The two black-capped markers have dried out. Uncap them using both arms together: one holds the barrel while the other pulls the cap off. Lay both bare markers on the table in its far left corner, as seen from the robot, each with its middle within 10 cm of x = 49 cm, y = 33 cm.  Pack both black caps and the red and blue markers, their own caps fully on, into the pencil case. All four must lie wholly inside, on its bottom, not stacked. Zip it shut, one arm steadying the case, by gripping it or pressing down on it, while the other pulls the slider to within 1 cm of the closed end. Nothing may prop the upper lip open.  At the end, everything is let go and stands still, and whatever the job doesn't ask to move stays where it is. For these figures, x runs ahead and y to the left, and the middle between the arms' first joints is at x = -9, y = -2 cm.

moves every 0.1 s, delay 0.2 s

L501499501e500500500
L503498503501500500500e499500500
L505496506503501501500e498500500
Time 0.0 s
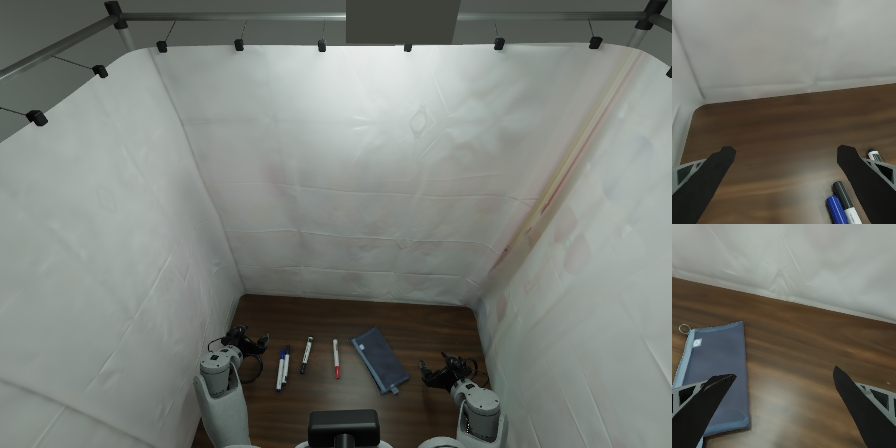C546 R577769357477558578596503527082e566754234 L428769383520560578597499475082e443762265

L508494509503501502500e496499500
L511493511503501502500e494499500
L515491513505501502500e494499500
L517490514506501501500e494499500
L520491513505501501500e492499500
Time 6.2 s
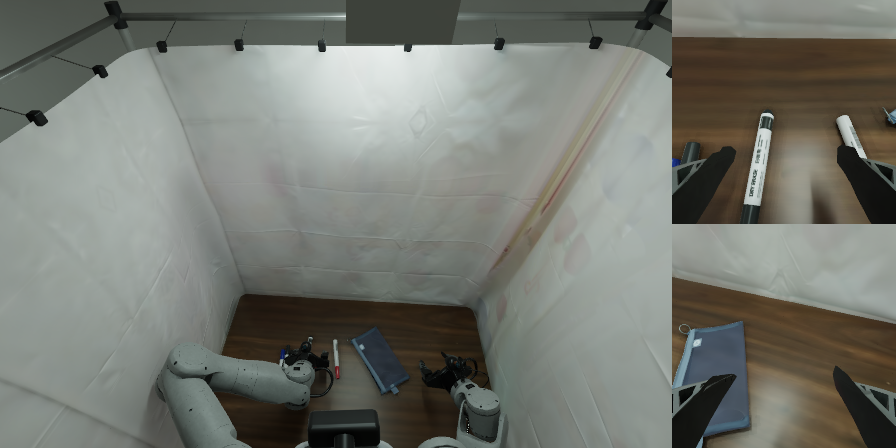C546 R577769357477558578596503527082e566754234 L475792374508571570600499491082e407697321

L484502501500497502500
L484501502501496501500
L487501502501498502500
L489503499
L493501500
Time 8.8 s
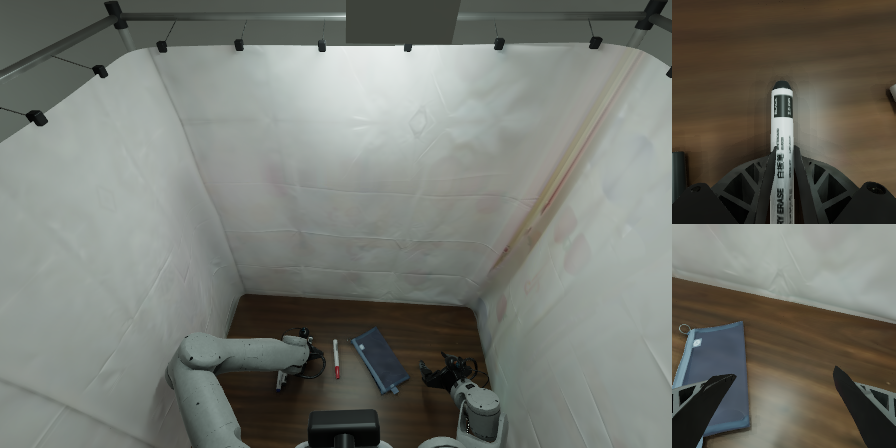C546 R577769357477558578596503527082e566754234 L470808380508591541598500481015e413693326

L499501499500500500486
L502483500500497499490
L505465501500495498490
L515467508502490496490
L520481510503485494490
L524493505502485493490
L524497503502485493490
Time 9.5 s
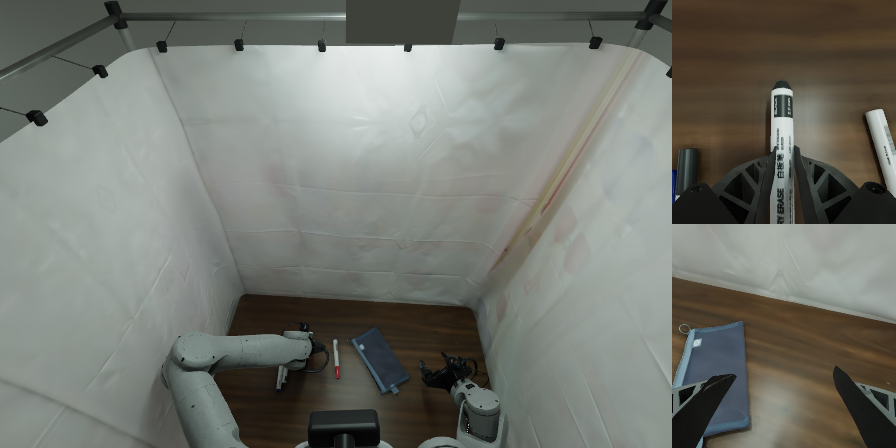C546 R577769357477558578596503527082e566754234 L473799381507590543600496493015e412691325

L523498504502485494490
L523499504501485494490
L524498504501485493490
L524498504501485493490
L523498504501484494490
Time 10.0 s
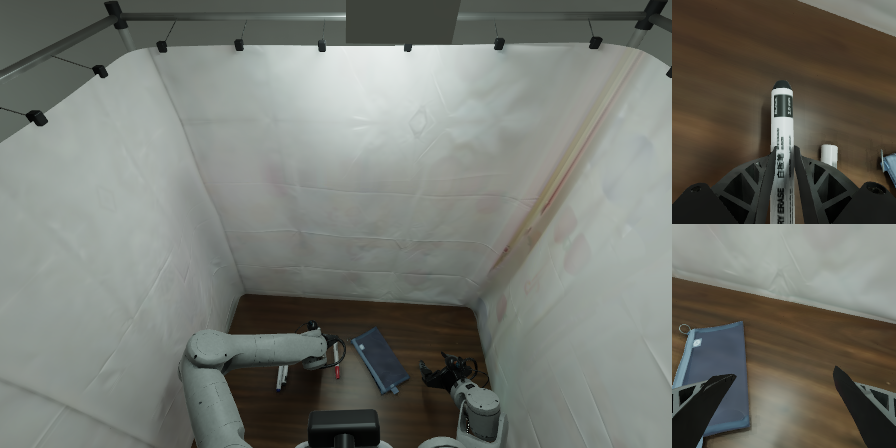C546 R577769357477558578596503527082e566754234 L483797384504588548596484522015e419696329

L524498504501484494490
L516499502501492496490
L514499501501493496490
L512498503501490496490
L516499502501491496490
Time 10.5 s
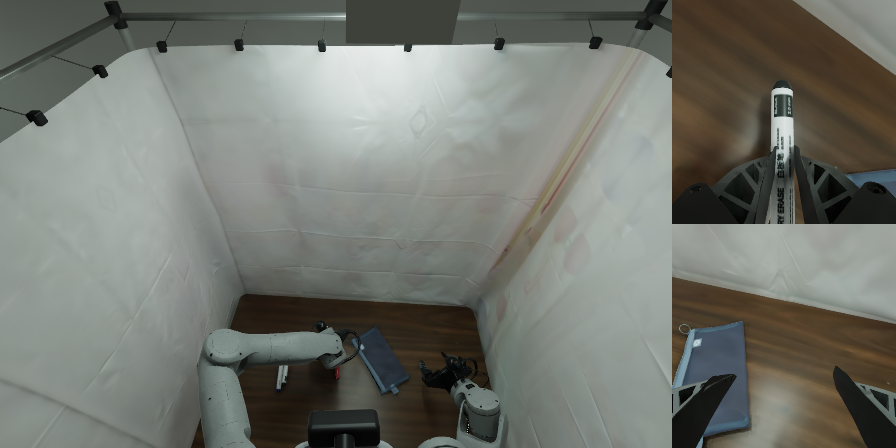C546 R577769357477558578596503527082e566754234 L493796386500586551586474544016e426702332

L509499502500495498490
L508500500500496498490
L507498502501495498490
L508499501500495498490
L507499502500495498490
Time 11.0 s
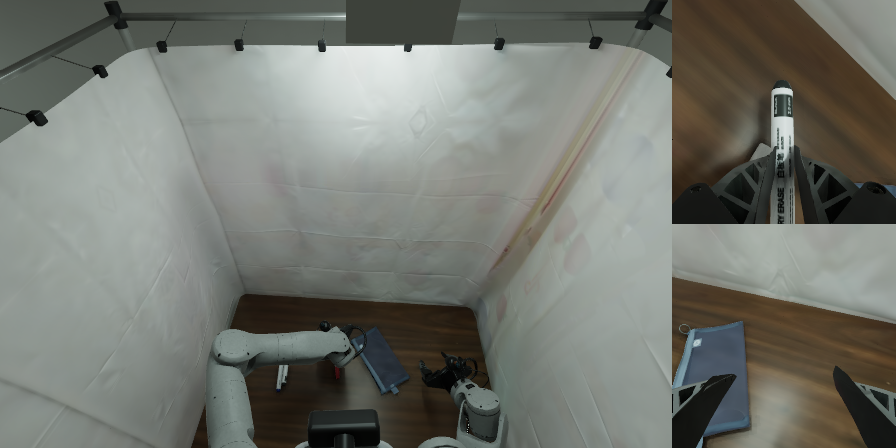C546 R577769357477558578596503527082e566754234 L497796388498586552578469554016e431705333

L507499501500496498490
L507499501500496498490
L506499501501496498490
L504499500
L503499500
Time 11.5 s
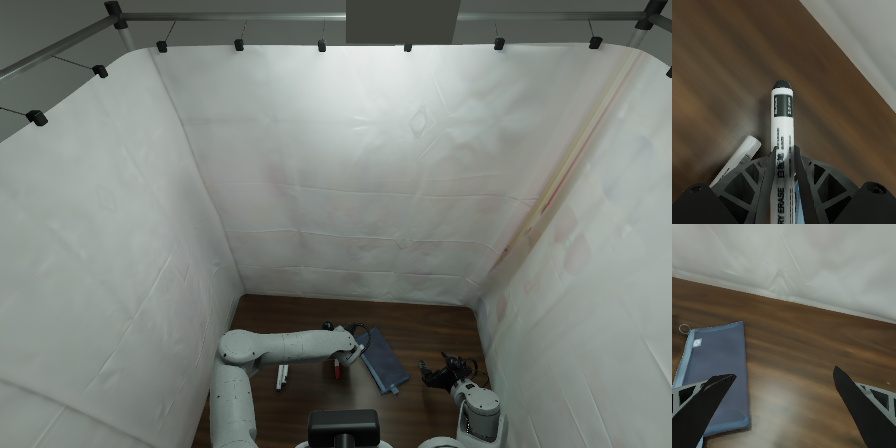C546 R577769357477558578596503527082e566754234 L500795388496585552572466560016e434706333

L502499501
hold
hold
R494502503500499500500e501501502
R478507511501495502500e503502506
R456514521502490503500e506504512
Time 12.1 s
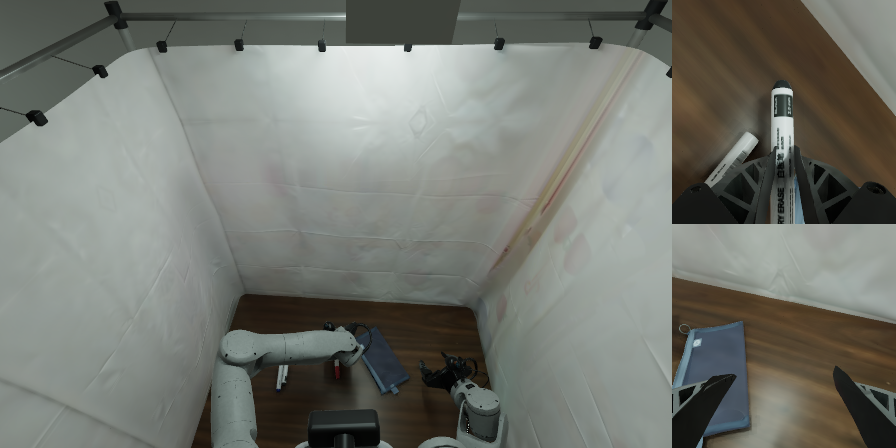C546 R576769357477558578596503527082e566754235 L501795388497585552571466561016e434707333

R436519525502486504500e508506517
R421522523501483505500e509506520
R415525518501482504500e509506522
R416525510501482503500e509505521
R424523501500484502500e508503518
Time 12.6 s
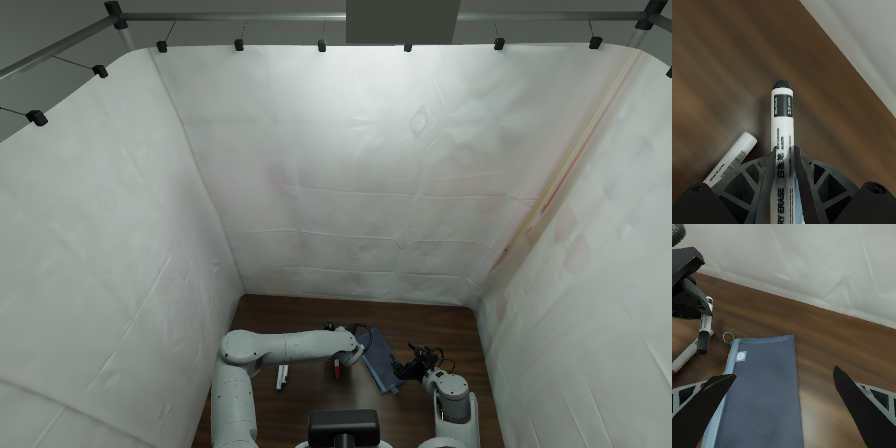C546 R548778367457554572588507546082e569756241 L501795388497585552571465561016e435707333

R440519496500488501500e506502514
R462512495500492500500e504501508
R485506498500496500500e502501504
R498501501
hold
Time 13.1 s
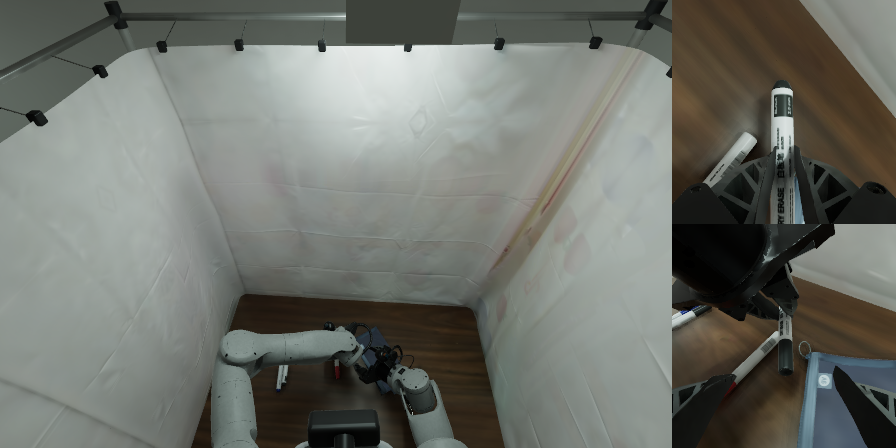C546 R519787367442553562576509564082e572758248 L501795388497585552571465561016e435707333

hold
hold
R497503504500500500460
R494507508500500500460
R491509510500500500462
R491509510500500500481
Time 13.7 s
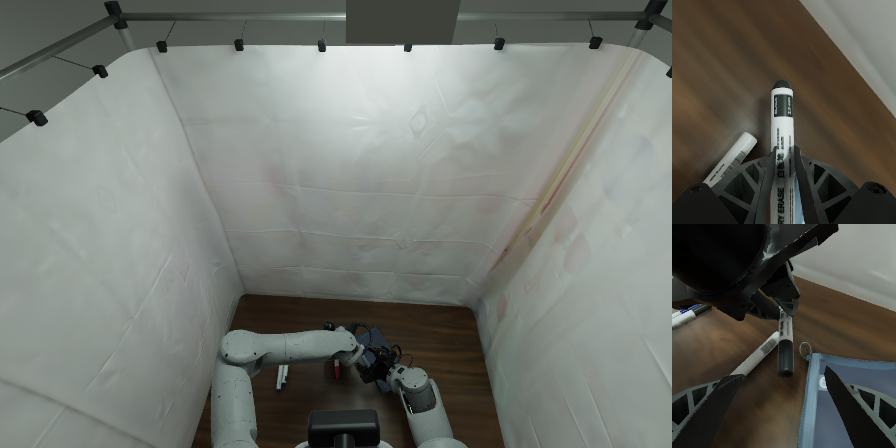C546 R518788369442553562576509565059e572758250 L501795388497585552571465561016e435707333

R490509510500500500493
R490509510
R491509510
R491509510
R494505506
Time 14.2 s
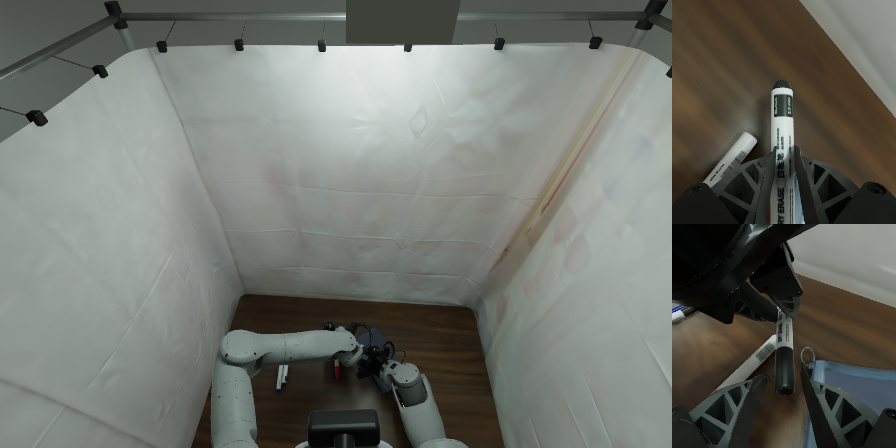C546 R514793374442553562576509564031e569760255 L501795388497585552571465561016e435707333

R497501502500499500469
R499500501500500500469 Le498505498
R499500500500500500484 Le498505498
R499501499500500500486
R499501499500500500486
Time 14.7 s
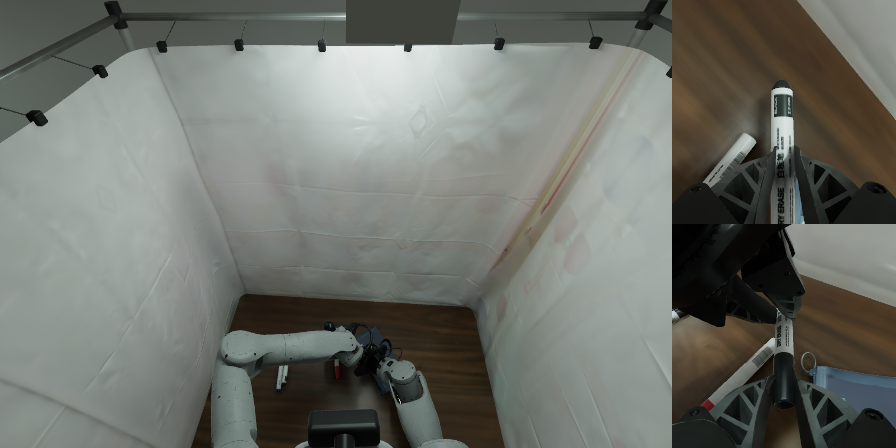C546 R512794376441553562576508565015e568761257 L501795388496585553571465561016e434708333

R499500500500500500486
R503500496 L496499504
R505500493 L494499507
R506500493 L492499509
R504501495 L490499511
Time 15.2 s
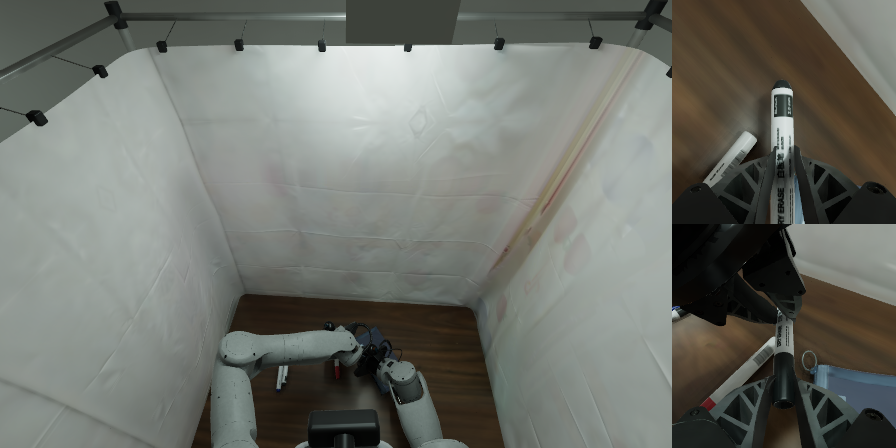C546 R513794375442553562576508565015e568760256 L502795388498586551572466560016e434708333

R504501496 L490499510
R505500496 L496499506
R505500496 L495499507
R504500496 L495499506
R504499496 L494498506
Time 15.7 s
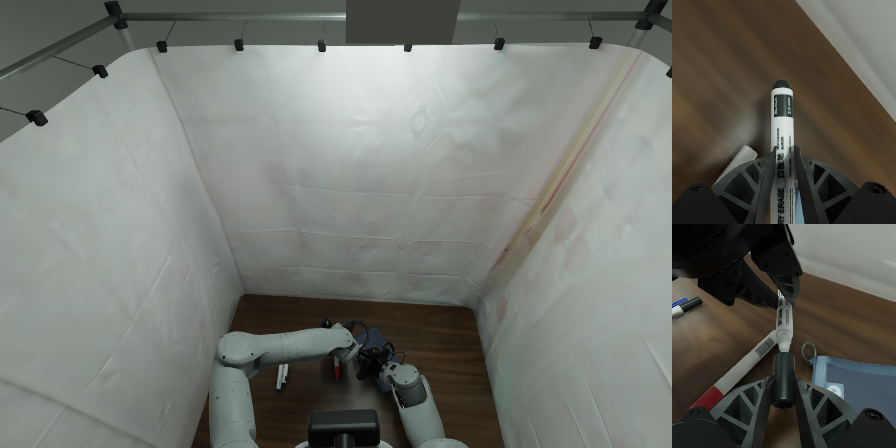C546 R514795373442553562576508565015e569760254 L499795391497585552572466561016e433708333

R504499496 L495498506
R503500498 L497498505
L499499503
L499499502
L499499502
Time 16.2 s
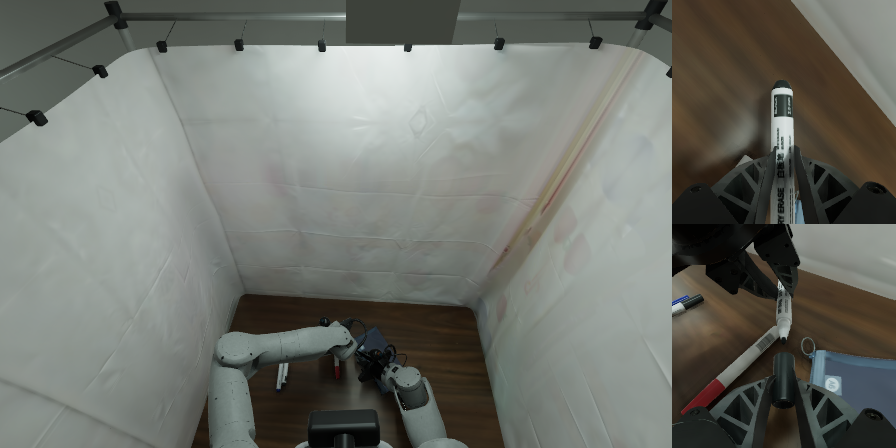C546 R516795371442553562576508565015e570759252 L497795392497585552572466561016e432708332

hold
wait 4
R502500497 L486499506499503502490
R505500495 L473497512499506503490
R505500494 L469496515500505503490
R503499497 L469498510499507504490
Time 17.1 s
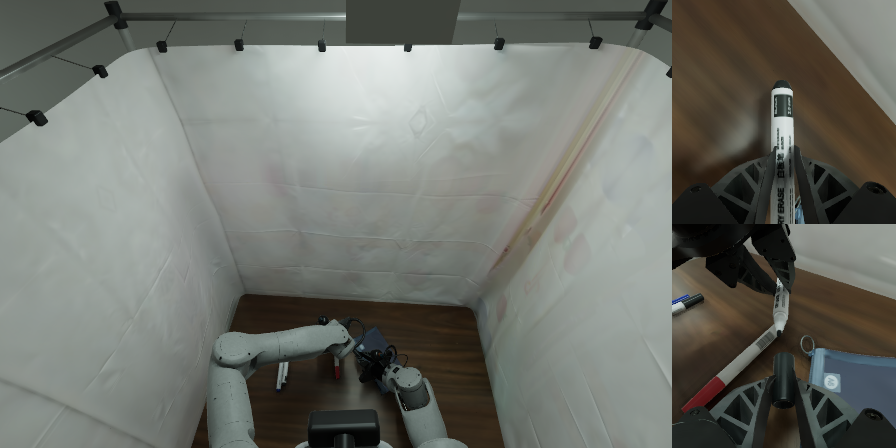C546 R517795371441553562576509565015e570759252 L494795394497586551574467558016e430707332

L466501507499510504490
L465501506499509504490
L464501505499509505490
L465501507499510505490
L465501506499508505490
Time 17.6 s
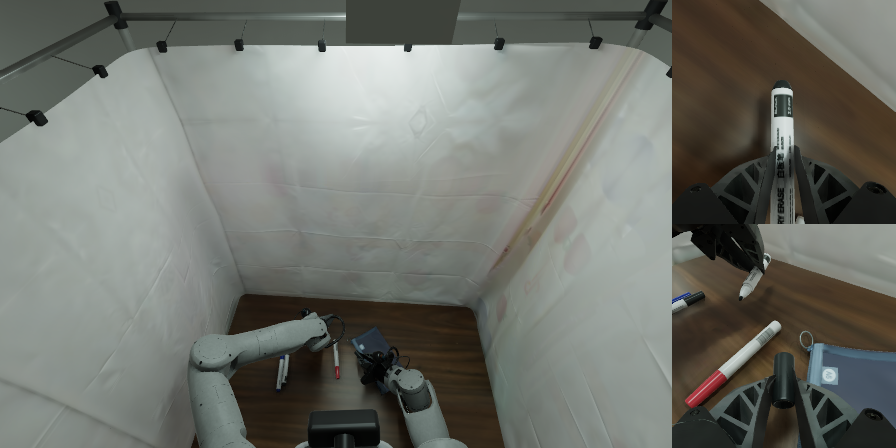C546 R518795369442553562576508565015e570759250 L478795398500587550585474546016e419702328

R495504506501505499490 L465501507499508505490
R490509512502510497490 L464501507499510505490
R485511510501510497490 L464501507499509504490
R487512509501509498490 L465501506499509504490
R488512509502509498490 L464501507499510505490
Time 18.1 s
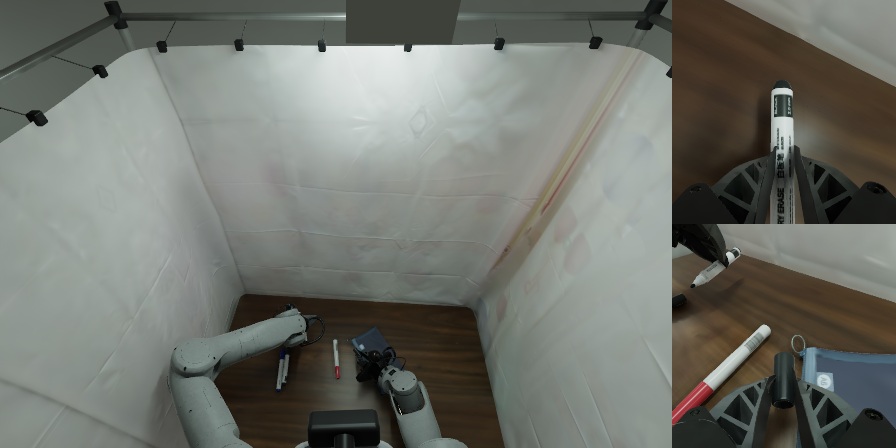C546 R516797373449553568582505557015e565760250 L461796401502588547594482529016e410698323

R489512508502508498490 L465501506499508505490
R492513503500504499490 L465501507499508505490
R496515501 L464501506498510505490
R498513502 L465501507499509505490
R498509501 L465502507499508504490
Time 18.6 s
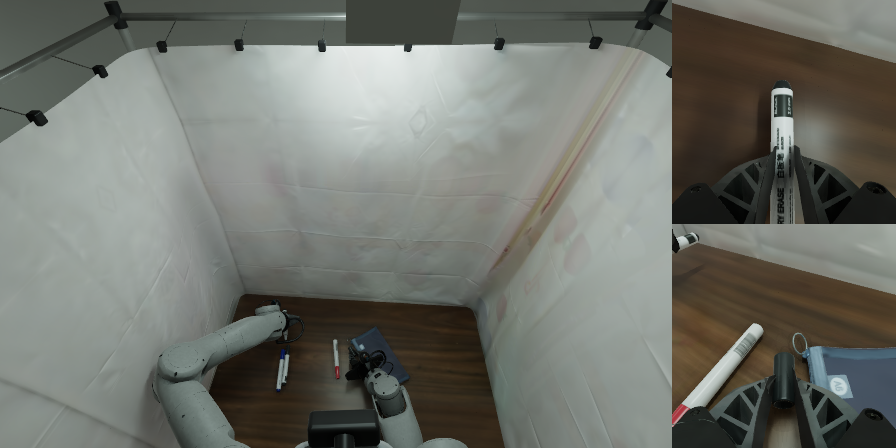C546 R512803376460553575588501547015e556761249 L445797404503590544599491511016e405695320

R499505500 L465504506498509504490
R499503501 L465503506499508505490
R499502501 L471513505500506504490
L476523504500504502490
L481527501498502501490
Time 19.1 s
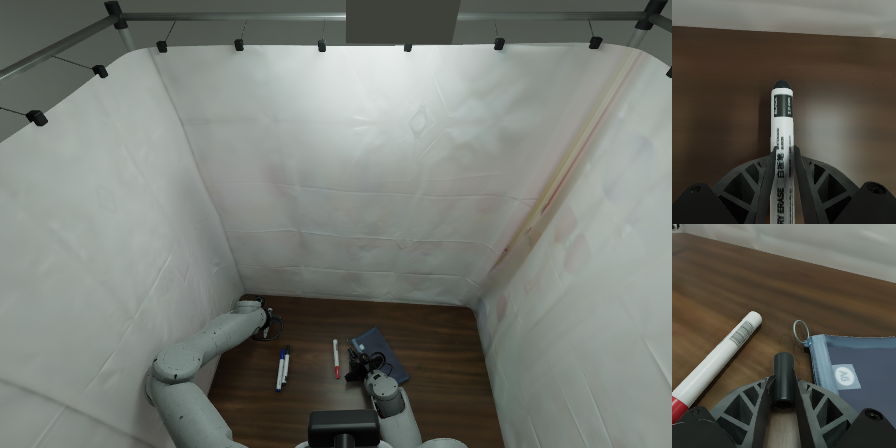C546 R512807377460553575588501547015e555761250 L428799407504591542600498495016e403694318

L491520499
L499513499
R499500500501501500514 L502507499500501500516
R499500500501501500512 L501503499500501501516
R499501498499500500509 L501501499500500501512
